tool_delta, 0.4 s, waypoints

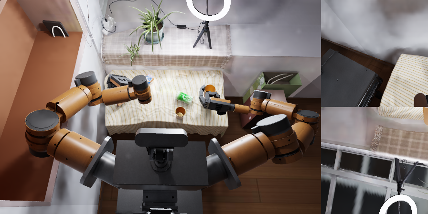R 340 1217 687, 12 16 98, 83 52 -18, 62, tips -93 -69 153, -117 -140 152, -91 -157 150, -37 -90 42, -19 -109 34. L -256 1220 651, -23 84 -50, -93 -3 37, 116, tips -95 58 161, -153 182 143, -128 202 140, -37 90 42, -19 109 34. Camera 1391, 0 91 42, 100 -1 0

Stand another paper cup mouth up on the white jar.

R485508498497494497499t500500500i500500500m500500500r500500500l500500501 L500500500500500500499t500500500i500500500m499501500r500500500l500500500
